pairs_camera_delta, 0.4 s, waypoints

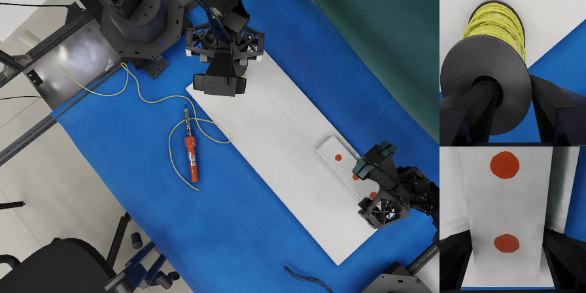R 367 117 676, 0 11 99, 75 -66 7, 54. L 10 -190 630, 0 12 99, -100 -9 1, 23. Camera 713, 0 -12 -99

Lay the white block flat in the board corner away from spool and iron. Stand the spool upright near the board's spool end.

R: position x=+3 y=+4 z=-5 rotation rx=-1.3 ry=+0.2 rz=+0.4 grip=+11 | L: position x=-6 y=-2 z=-4 rotation rx=+0.3 ry=-0.4 rz=-0.1 grip=+14
